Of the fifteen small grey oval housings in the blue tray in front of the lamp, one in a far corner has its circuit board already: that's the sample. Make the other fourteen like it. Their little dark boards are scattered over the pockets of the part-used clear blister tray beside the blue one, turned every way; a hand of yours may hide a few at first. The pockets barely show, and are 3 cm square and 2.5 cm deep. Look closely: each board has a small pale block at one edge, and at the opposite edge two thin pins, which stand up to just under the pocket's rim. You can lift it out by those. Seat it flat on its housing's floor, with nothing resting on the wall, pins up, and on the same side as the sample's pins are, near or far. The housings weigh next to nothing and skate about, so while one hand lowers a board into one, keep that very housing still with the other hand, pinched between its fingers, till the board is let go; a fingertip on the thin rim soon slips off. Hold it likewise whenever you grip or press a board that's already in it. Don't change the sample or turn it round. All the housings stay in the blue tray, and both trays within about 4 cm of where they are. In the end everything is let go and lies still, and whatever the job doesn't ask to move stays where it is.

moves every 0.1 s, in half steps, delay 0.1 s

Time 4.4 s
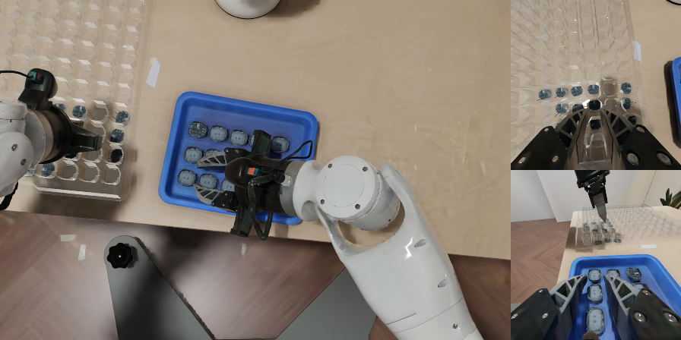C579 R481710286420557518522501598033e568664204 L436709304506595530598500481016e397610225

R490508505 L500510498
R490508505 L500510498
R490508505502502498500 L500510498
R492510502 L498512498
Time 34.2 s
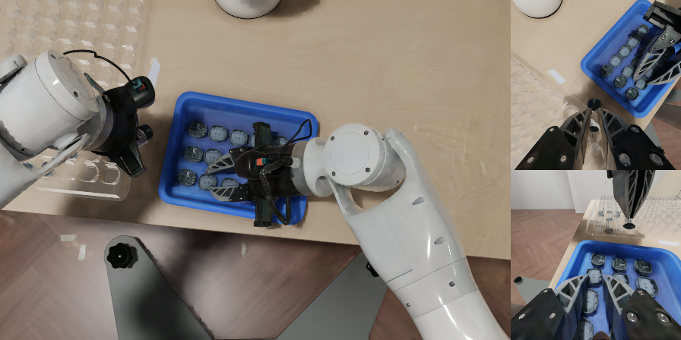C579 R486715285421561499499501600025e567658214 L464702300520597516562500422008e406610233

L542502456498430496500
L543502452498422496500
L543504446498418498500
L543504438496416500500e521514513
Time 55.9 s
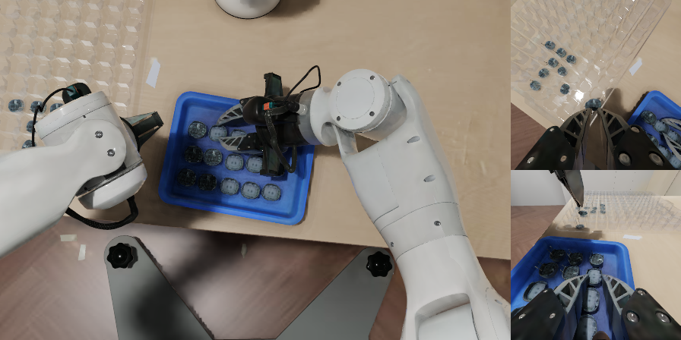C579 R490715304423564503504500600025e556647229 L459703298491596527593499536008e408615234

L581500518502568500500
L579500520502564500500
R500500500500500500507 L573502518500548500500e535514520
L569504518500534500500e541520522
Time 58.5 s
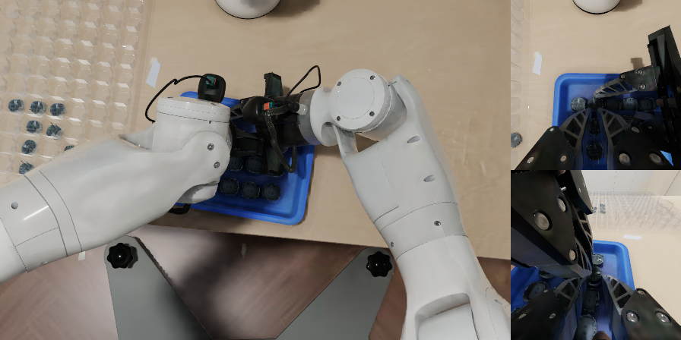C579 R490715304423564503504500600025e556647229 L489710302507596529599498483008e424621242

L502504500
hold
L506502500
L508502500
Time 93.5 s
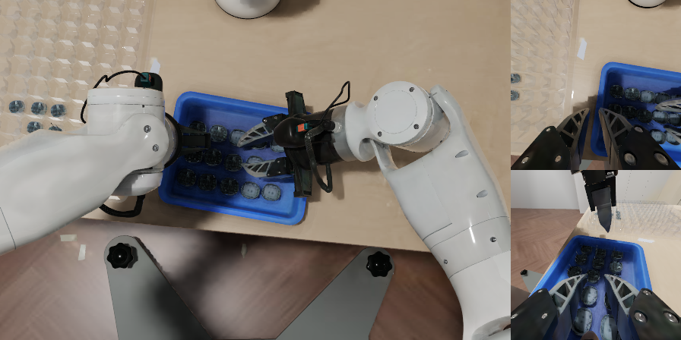C579 R500708294421561495494501600033e571647225 L465706300501598521600499501013e413609239

R522500543502516494500 L380502538500486502500
R524502543500516494500 L378500539498486502500
R515504525500510496500 L384500538500486502500
R502500508 L390502538500486502500e481516483
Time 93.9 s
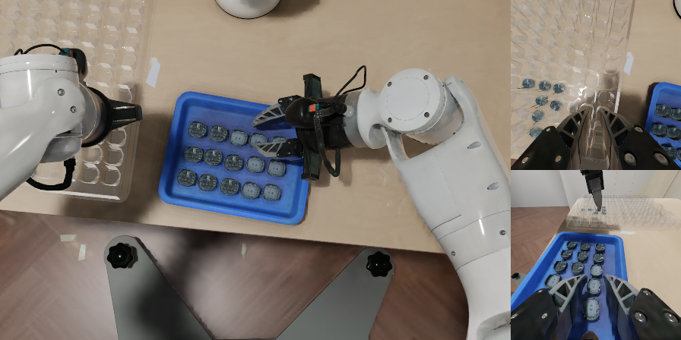C579 R504708302423564503504500600033e572645226 L442706308499598521600499510013e407609234

L415508525498490502500e489520489
L439512517500492500500
L468506508
L484502501
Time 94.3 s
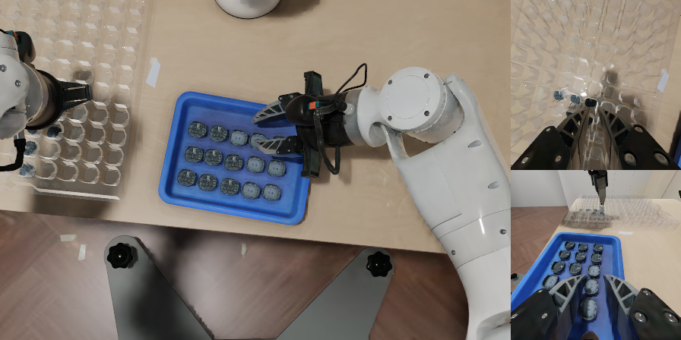C579 R504708302423564503504500600033e571645226 L429707312497598521599500515013e406611233

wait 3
R496502500
R490504501
R484506499 L498500498
R484506499 L498500496
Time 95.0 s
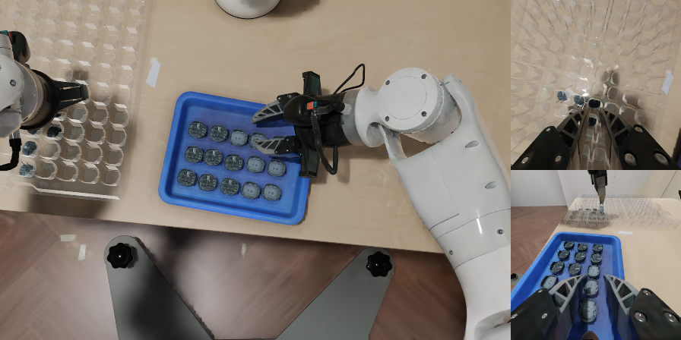C579 R502709302423564504505500600033e571645227 L429707312497598521599500515013e405611232

R486506499
R488508499
R488510499 L502502500
R488510499
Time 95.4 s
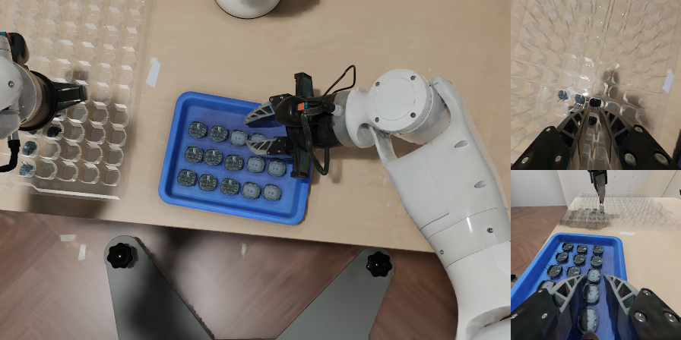C579 R500710302423564504505500600033e569646227 L428707312497598521599500515013e405611232

R488508499 L502504500
R490508499 L502508500
R492510500 L502514500
R496506500 L502510500
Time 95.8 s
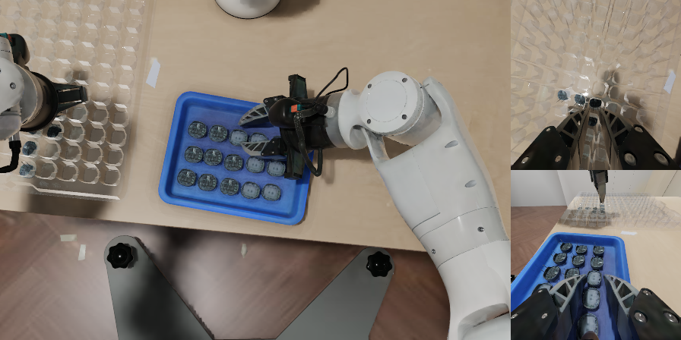C579 R498712302423564504505500600033e567646227 L429709312497598521599500515013e405611232

L502510500
L502514500e508496508
L502514500e508496508
L498510500
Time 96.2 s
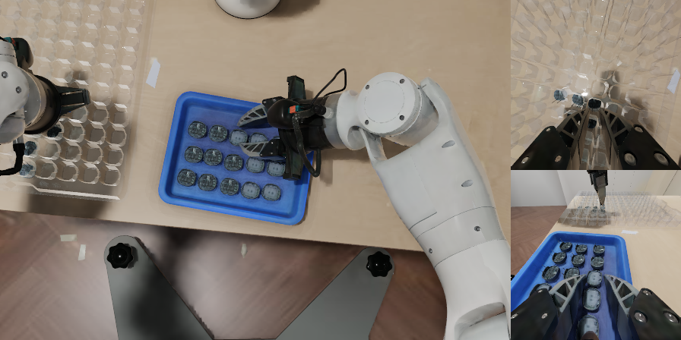C579 R498712302423564503505500600033e566646228 L429711311497598520599500515013e406612233

L500510502
L502510500
L502506500
hold
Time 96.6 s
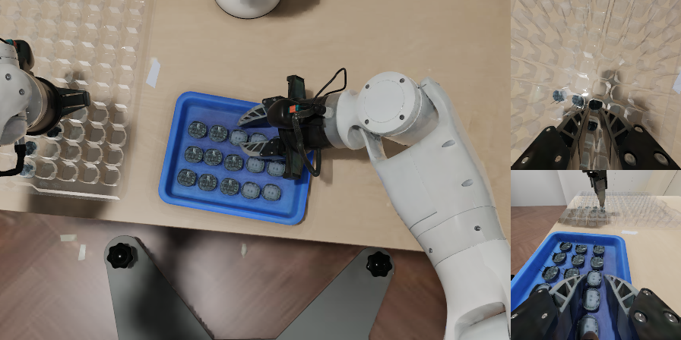C579 R498712302423564503505500600033e566646228 L428712311497598521599500515013e407612233

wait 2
R498506500 L502500502500502500494
R498512500 L502500502500502500494
R500514500
R502512500
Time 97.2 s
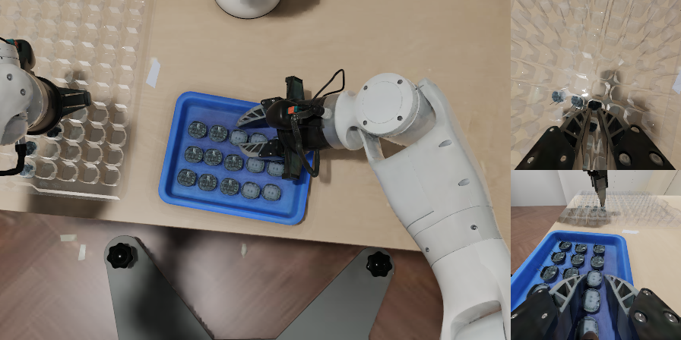C579 R498714302423564503504500600033e565646228 L429713312497598521599500514008e407612234

R502506500 L502484500
L502470500
L498454502
L498444502
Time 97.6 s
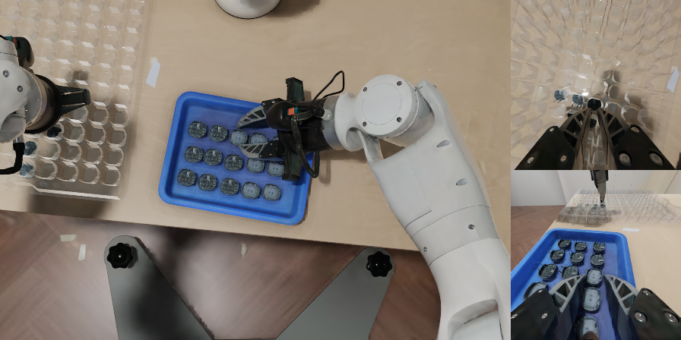C579 R498715302423564503504500600033e565646228 L429708311497598520599501514008e406610233

L518458501502502498500
L538476498502506498500
L568492490502512500500
L592496489502516500500
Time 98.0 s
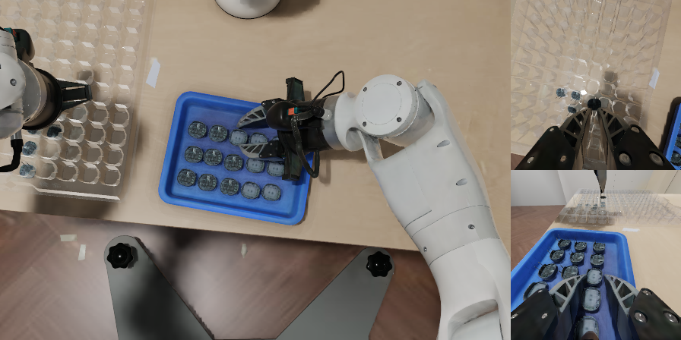C579 R498715302423564503504500600033e565646228 L435702310497598521599500510008e406608233

R500500500500500500489 L609500484502518498500
R500500500500500500489 L609500484504518498500
R500500500500500500494 L613502482502518498500
L613502480502518498500
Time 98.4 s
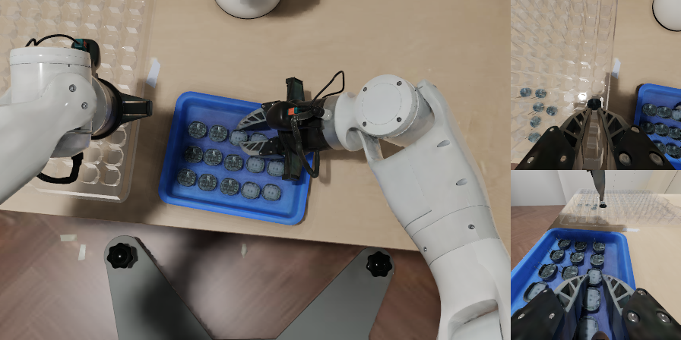C579 R498715302423564503504500600026e565646228 L457703307501597523600499498008e411609237

L613500482502520498500e539526522
L611502482502520500500e543530522
R500500500500500500506 L611504480502518498500
L603504482502516498500
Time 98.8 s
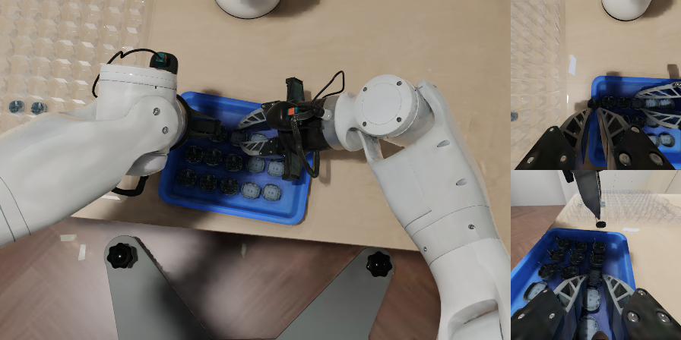C579 R498715302423564503504500600026e565646228 L480703303505597524599499484008e420612242

L573506488502512498500
L552508493502508498500
L524506499
L510502499
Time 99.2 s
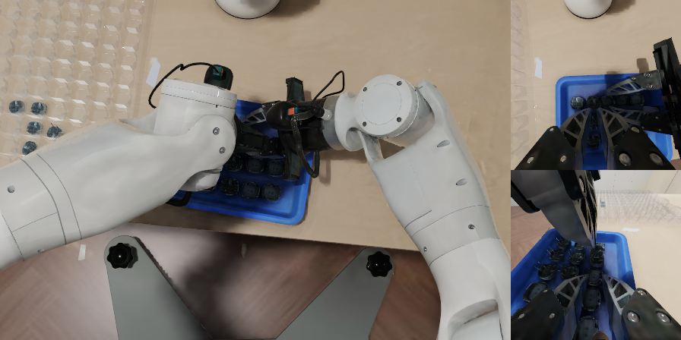C579 R498715302423564503504500600026e565646228 L492705301507597524597498478008e426614245

hold
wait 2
L506500500
L510504499
L514506497
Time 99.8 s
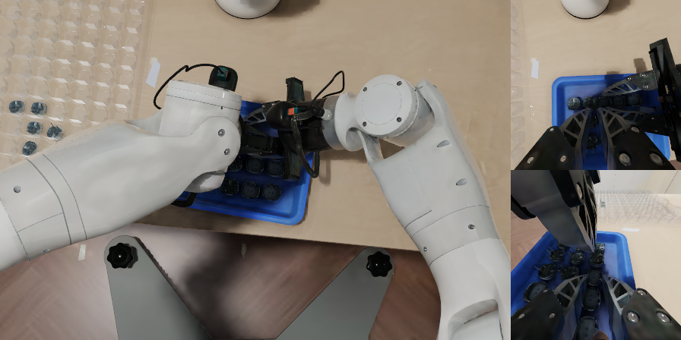C579 R498715302423564503504500600026e565646228 L493705301508597525597498478008e427615245

L510504497
L510506497500498500500
L510508497
L512508495
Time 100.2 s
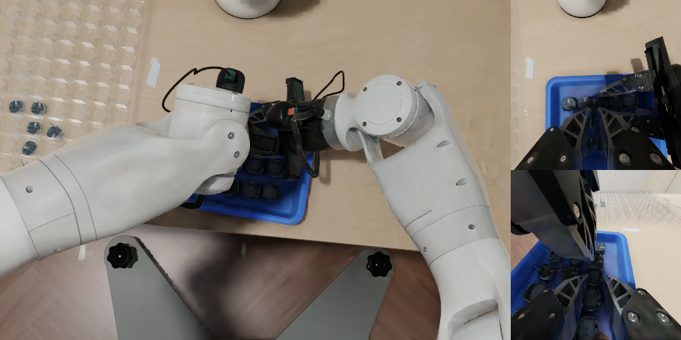C579 R498715302423564503504500600026e565646228 L495706301508597525598498479008e429615245

L510508495
L508512496
L504514498
L502514498
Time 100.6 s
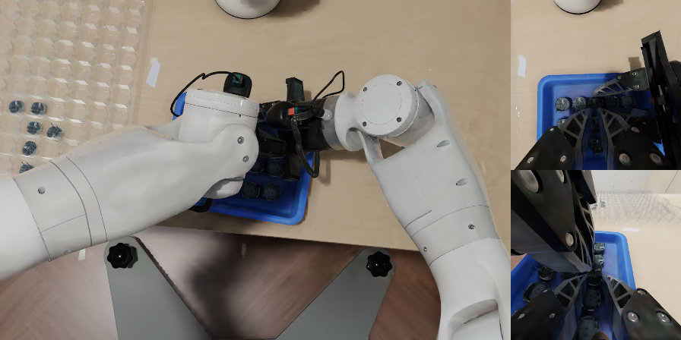C579 R498715302423564503504500600026e565646228 L497708300508597525598498479008e431617246

L502512500
L500512500
L500512500
L500510498
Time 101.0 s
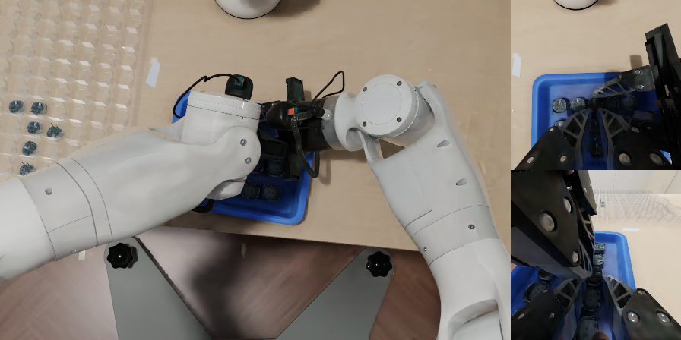C579 R498715302423564503504500600026e565646228 L497710301508597525598498479008e432618246

L502506498
hold
L504500500
L506500500
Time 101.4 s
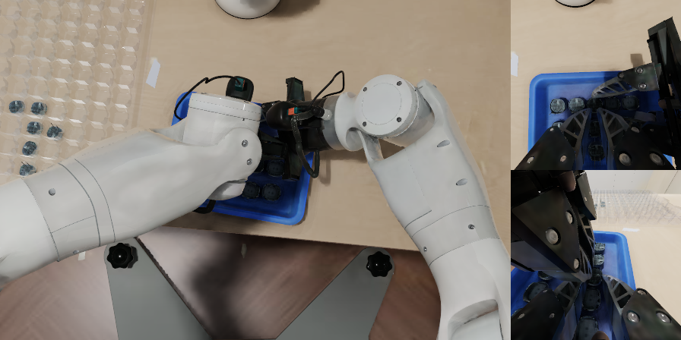C579 R498715302423564503504500600026e565646228 L498711301508597525598498479008e432618246

L504502498
L502504498
L500504498
L500504498
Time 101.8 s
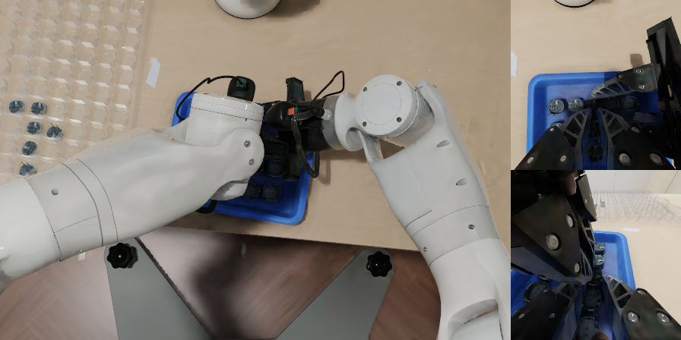C579 R498715302423564503504500600026e565646228 L498711301507597525598498479008e432618246

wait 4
L500502500500498500507
L500500500500498500507
hold
hold
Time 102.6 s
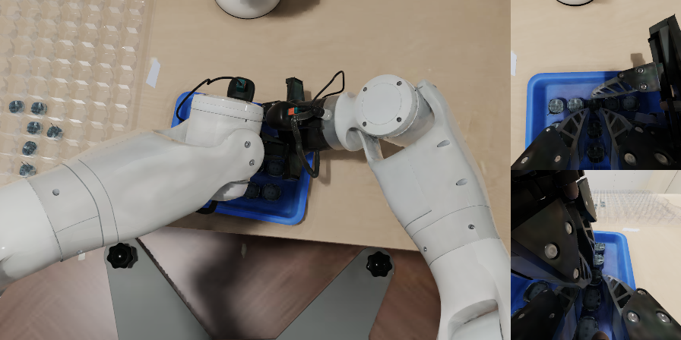C579 R498715302423564503504500600026e565646228 L498712301507597525598498480014e432618246

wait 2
L500490500
L500480500
L494472502
L486470505
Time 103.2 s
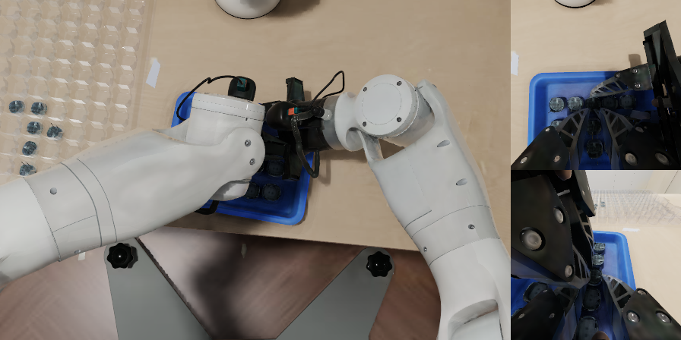C579 R498715302423564503504500600026e565646228 L498709300507597524598498480014e431617246

R500500500500500500514 L478478505500500502500
R500500500500500500507 L474484501498500502500
R502490504 L460492500496512502500
R506478506 L450496499496526502500
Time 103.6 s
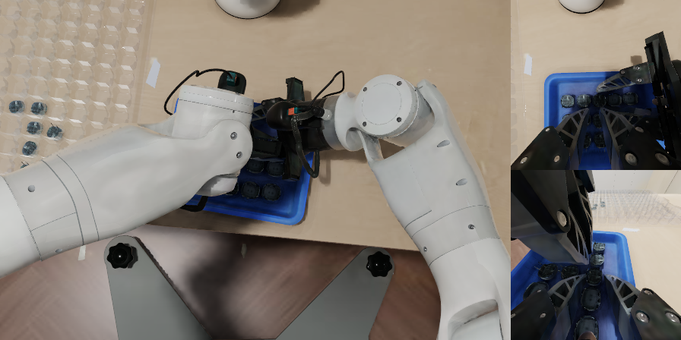C579 R498715302424564503504500600033e566646228 L493705300508597522597498475014e427614245

R512466505 L440498497494542502500
R518460501 L438500495494556504500
R515472487500498502500 L432500498494564506500
R513488473500496504500 L434500496494568506500
